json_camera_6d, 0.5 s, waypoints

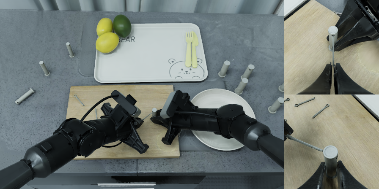R 41 65 736, -75 3 66, 39 -79 47, 13. L -10 75 683, 52 -2 85, 67 64 -39, 2. Camera 705, -1 -51 -86
{"right": {"position": [0.041, 0.065, 0.736], "rotation": [-0.539, -0.609, -0.582, 0.390, -0.792, 0.469], "gripper": 0.013}, "left": {"position": [-0.010, 0.075, 0.683], "rotation": [0.536, -0.770, -0.346, 0.666, 0.638, -0.387], "gripper": 0.002}}

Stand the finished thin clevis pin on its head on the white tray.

{"right": {"position": [0.041, 0.066, 0.738], "rotation": [-0.540, -0.610, -0.580, 0.389, -0.792, 0.471], "gripper": 0.000}, "left": {"position": [-0.007, 0.072, 0.685], "rotation": [0.536, -0.767, -0.352, 0.664, 0.641, -0.385], "gripper": 0.000}}
